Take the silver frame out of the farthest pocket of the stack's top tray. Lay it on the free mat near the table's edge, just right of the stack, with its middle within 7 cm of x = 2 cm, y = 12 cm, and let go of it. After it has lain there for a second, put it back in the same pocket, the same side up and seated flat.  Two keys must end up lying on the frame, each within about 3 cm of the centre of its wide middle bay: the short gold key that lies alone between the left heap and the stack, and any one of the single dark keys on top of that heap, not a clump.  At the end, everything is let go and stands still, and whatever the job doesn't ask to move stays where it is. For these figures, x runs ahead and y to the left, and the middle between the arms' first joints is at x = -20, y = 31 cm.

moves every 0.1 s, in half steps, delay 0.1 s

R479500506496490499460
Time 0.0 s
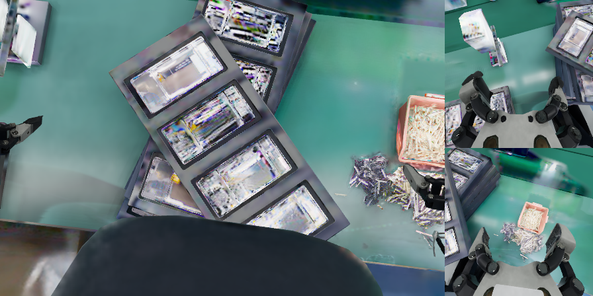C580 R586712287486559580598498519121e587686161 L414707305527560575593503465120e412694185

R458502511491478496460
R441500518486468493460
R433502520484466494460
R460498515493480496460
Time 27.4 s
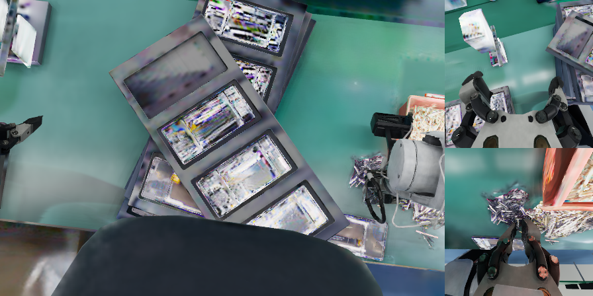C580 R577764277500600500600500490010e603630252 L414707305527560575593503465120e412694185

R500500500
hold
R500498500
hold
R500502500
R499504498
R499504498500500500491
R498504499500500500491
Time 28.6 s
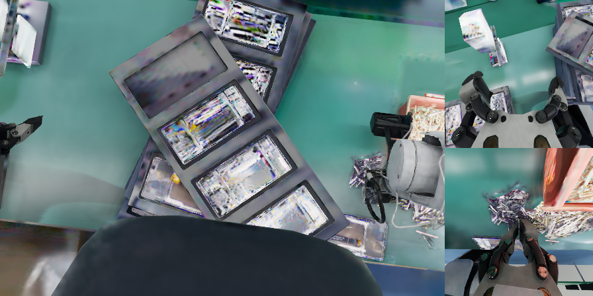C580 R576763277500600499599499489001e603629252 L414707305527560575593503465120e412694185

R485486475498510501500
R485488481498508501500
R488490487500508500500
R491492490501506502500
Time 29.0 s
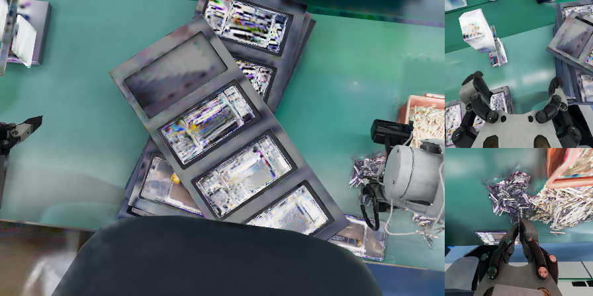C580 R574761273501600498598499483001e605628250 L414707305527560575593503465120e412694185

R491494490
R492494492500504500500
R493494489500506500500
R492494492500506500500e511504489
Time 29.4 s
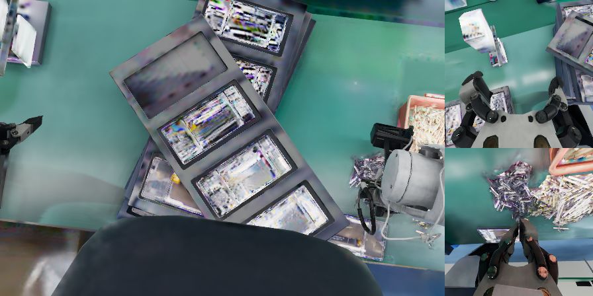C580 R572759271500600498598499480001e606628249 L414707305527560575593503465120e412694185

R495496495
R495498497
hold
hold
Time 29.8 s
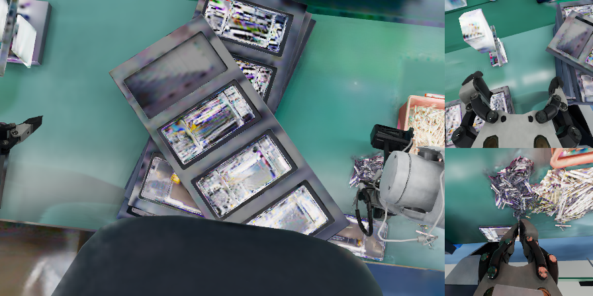C580 R572759270500600498598499478001e607629248 L414707305527560575593503465120e412694185

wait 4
R495500497498510501500
R492502492496522501500
R488502487495530503500
R490502484495536503500
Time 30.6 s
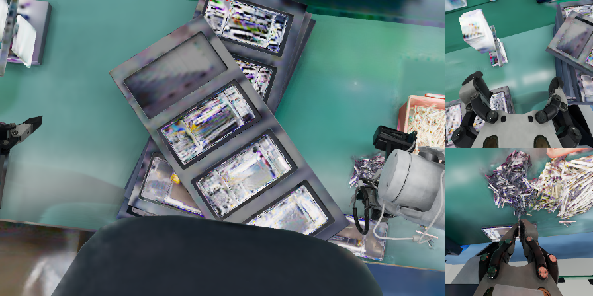C580 R570759268499600496594499465001e609630246 L414707305527560575593503465120e412694185

R488502485495536503500
R485502483495536503500
R485502483495536505500
R485502483495536505500
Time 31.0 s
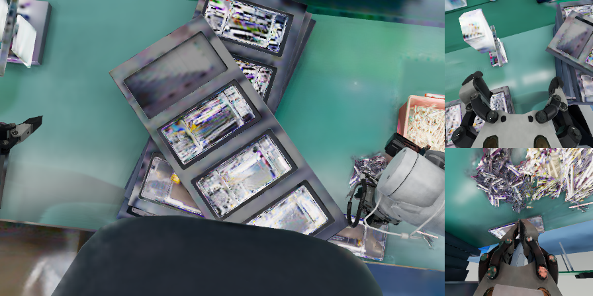C580 R568759266495600493581500441001e612634242 L414707305527560575593503465120e412694185

R487502483495538505500
R485502483495536505500
R487502483495536505500
R485500483495536505500
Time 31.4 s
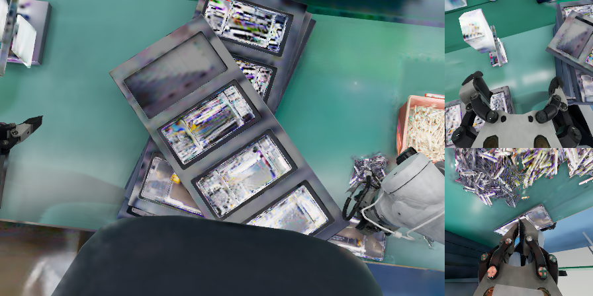C580 R566759262490599492562500421001e616637237 L414707305527560575593503465120e412694185

R487502483497536505500
R485502483498536507500
R485502483496538507500
R488502485498538507500
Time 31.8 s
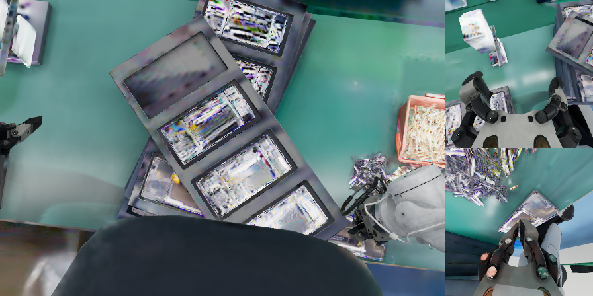C580 R563760259484598493538500408001e618640232 L414707305527560575593503465120e412694185

R486504485499536504500
R486506485499532504500
R489506490499520504500
R492506494499514502500
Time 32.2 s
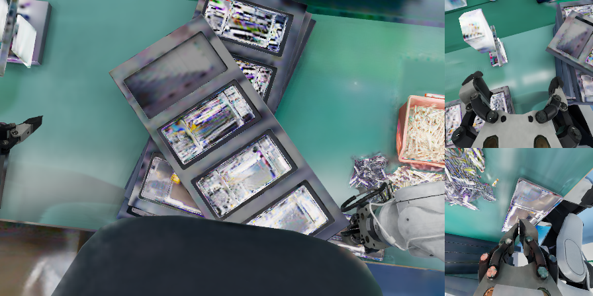C580 R560760257479598497517500401001e620642228 L414707305527560575593503465120e412694185

R491508496498516501500
R490508494498516501500
R490508494501514502500
R491508496501514502500
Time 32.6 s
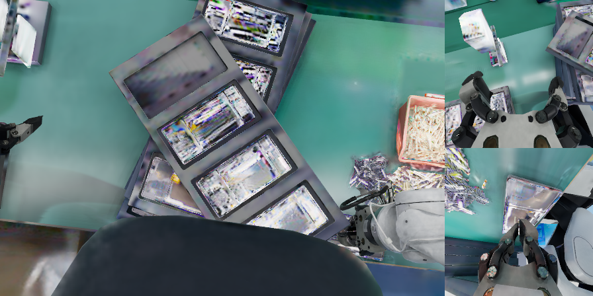C580 R559762257479598499506500400001e620643228 L414707305527560575593503465120e412694185

R495506495498508501514
R498502499500502500510
R498500501500500500506
hold
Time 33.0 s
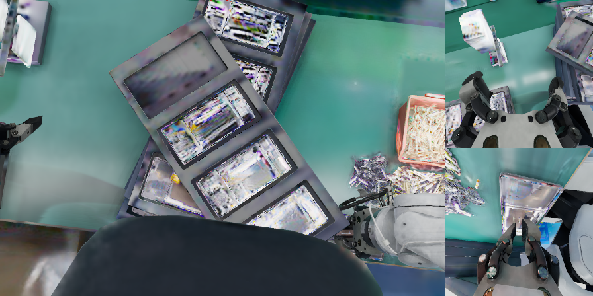C580 R558763256478598500502500400011e620643227 L414707305527560575593503465120e412694185

hold
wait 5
R508490508499506496500
R516478514497510490500
R517480524496514486500
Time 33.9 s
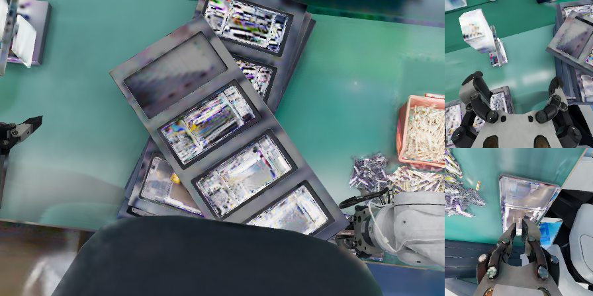C580 R560761257482598498498498400011e619643228 L414707305527560575593503465120e412694185

R515490525496516486500
R513496524496512486500
R508498514498506492500
R506502515498506494500
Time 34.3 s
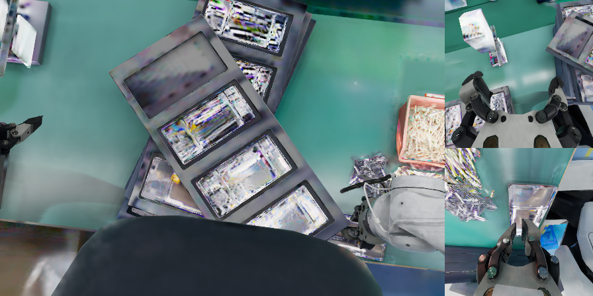C580 R562759261490599496490495401011e618642231 L414707305527560575593503465120e412694185

R509504512497508490500
R508504514497506490500
R505506511496506493500
R508506512498508492500
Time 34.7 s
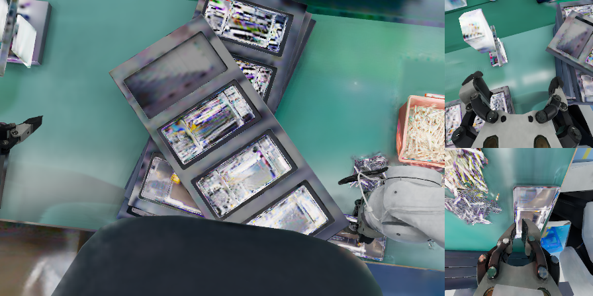C580 R564760263496600494484493401011e616642235 L414707305527560575593503465120e412694185

R507506511498508492500
R504502507
R503500503
R502500501
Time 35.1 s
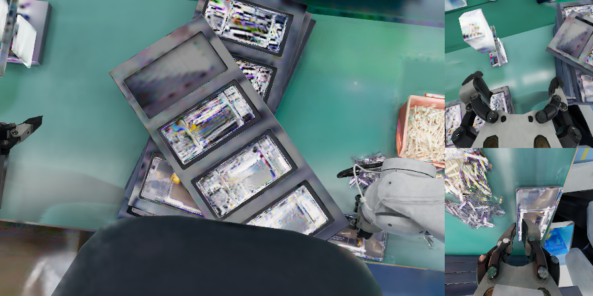C580 R564761264499600493481493402011e615643237 L414707305527560575593503465120e412694185

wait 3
R502506501
R503510503
R501510502
R500510500
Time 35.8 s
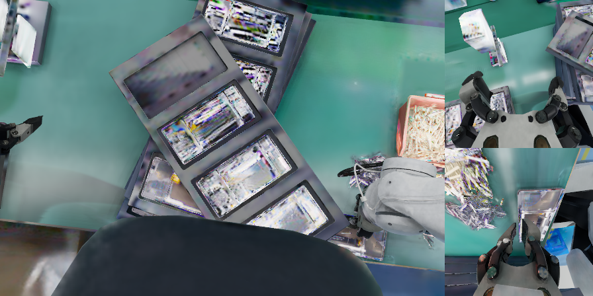C580 R565762264499600493481493402011e615643238 L414707305527560575593503465120e412694185

R498510501
R499508498
R499508498
R500506500
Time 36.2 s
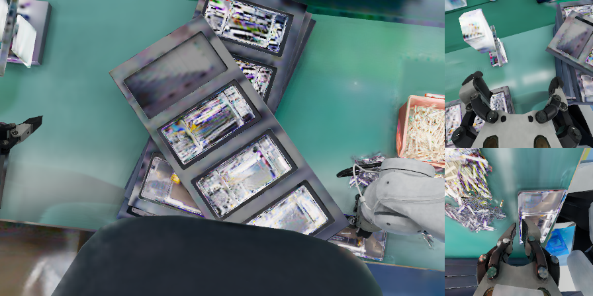C580 R565764264499600493481493402011e614644238 L414707305527560575593503465120e412694185

R498506501
R498506501
R498506499
R500506500
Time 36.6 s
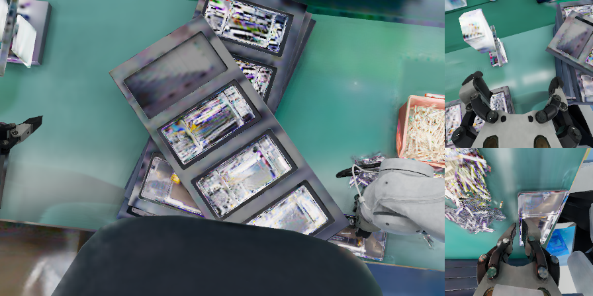C580 R565764264499600493481493402011e614644239 L414707305527560575593503465120e412694185

R500500500
hold
R500498500
R499498498
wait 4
R500500500500500500490
R500502500500500500490
hold
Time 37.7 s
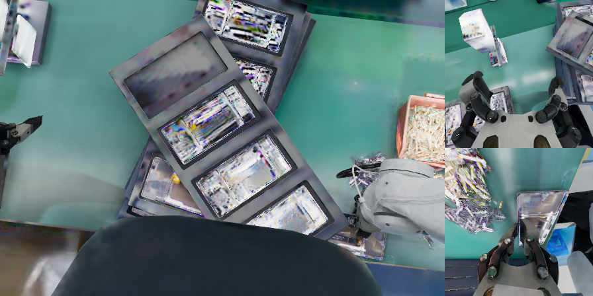C580 R565764264499600493481493402004e614644238 L414707305527560575593503465120e412694185

hold
R504484501502496499500
R509468504504492499498
R540446512506482498498
R570432521506474500498
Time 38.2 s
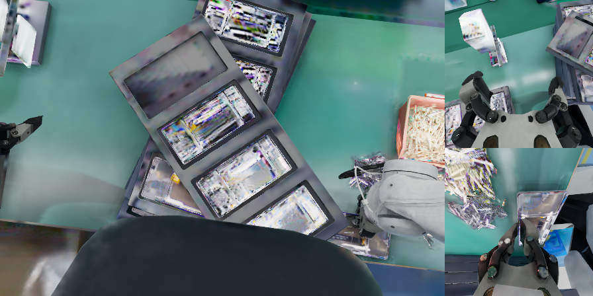C580 R568759264500600495489495401004e617641234 L414707305527560575593503465120e412694185

R561418535508470500498
R537408544508466500498e527478437
R513442532507440502498e513494463
R504480515505418503498
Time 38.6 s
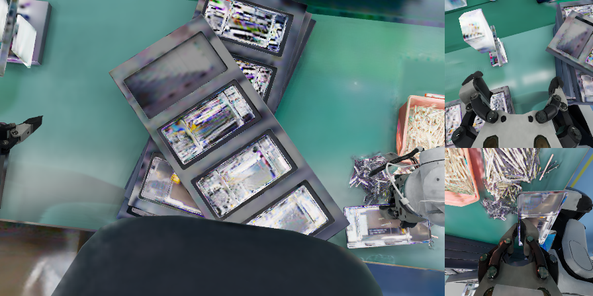C580 R578744271501600500522500402004e622636224 L414707305527560575593503465120e412694185

R498498499498404501498
R499500498500398500498
R501500498499386498498
R507500494499372496498e470426558
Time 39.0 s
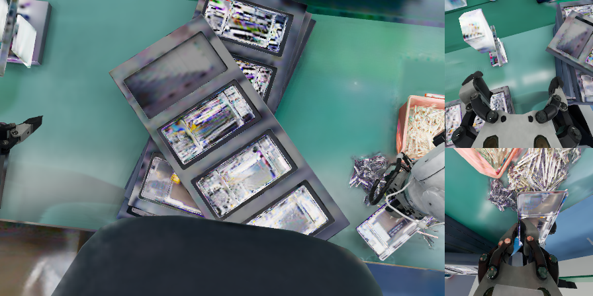C580 R576744272499600502574502433004e621632226 L414707305527560575593503465120e412694185

R511498493497360495498e462416566
R518496489495356491498e458422561
R520496488497362490498e462436550
R517496493498376492498
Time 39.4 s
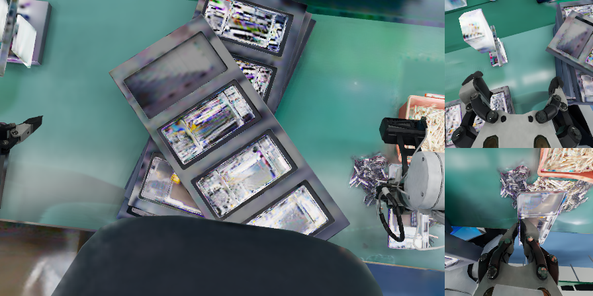C580 R576744271498600501598501521004e615621235 L414707305527560575593503465120e412694185

R510496497499398496498
R506498500501408498498
R482462517501432498498e483472507
R457424534499454498498e485462498
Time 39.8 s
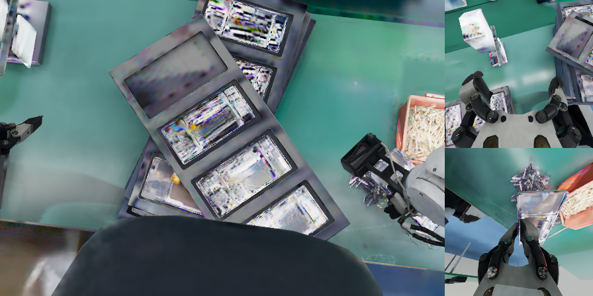C580 R577741270500600499564500577004e608613240 L414707305527560575593503465120e412694185

R436410556502460501498
R433414557504460499498
R434442549504466499498
R436464540502472499498e469492529
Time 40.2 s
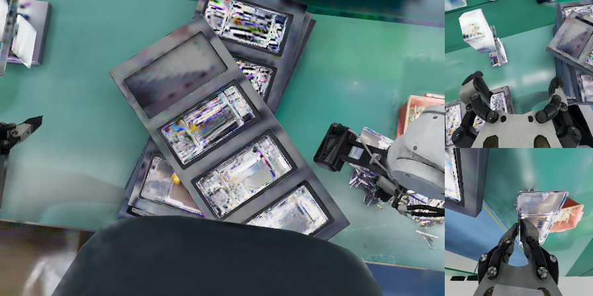C580 R563725280500600500540500592004e603606243 L414707305527560575593503465120e412694185

R438476533500474500498e471502531
R457486524502484501498
R456496522502484499498
R443500526500480500498
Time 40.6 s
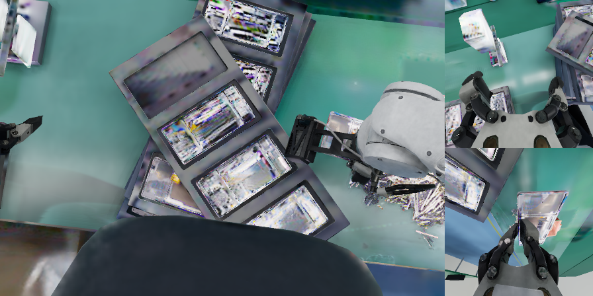C580 R554722285500600500527500596004e597605249 L414707305527560575593503465120e412694185

R430498531500474500498
R454500521500484500498
R452500521501484502498e476516525
R440500524500478500498e469520529
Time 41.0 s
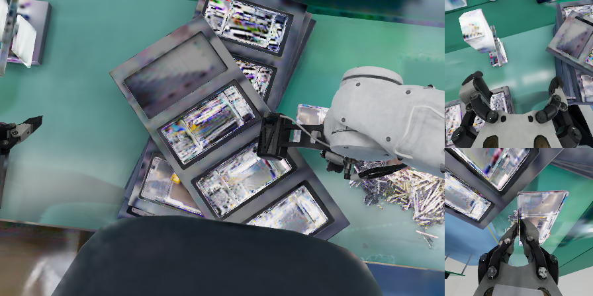C580 R543722290500600500512500599004e589606255 L414707305527560575593503465120e412694185

R427500530502476499498
R451502519501484502498
R454500521501484502498
R441500526500478500498
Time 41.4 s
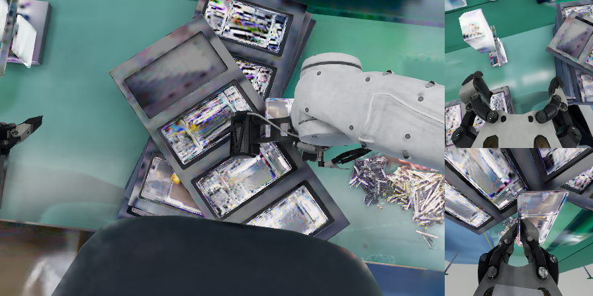C580 R533722294500600500498500600004e582609260 L414707305527560575593503465120e412694185

R427500530502474499498
R451500519502484501498e472520518
R451500519501484502498e476524517
R440500524498480501498
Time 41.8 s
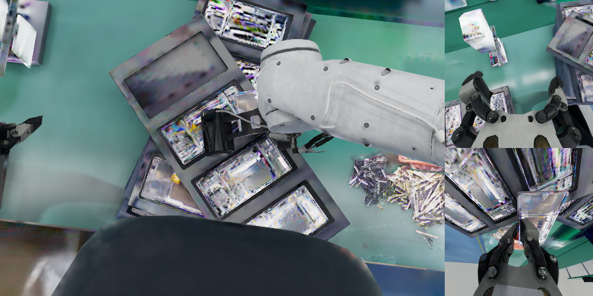C580 R522722299500600500483500599004e574612265 L414707305527560575593503465120e412694185

R427500530501476502498
R452500521502484501498
R451500519502484501498
R438500525502478501498
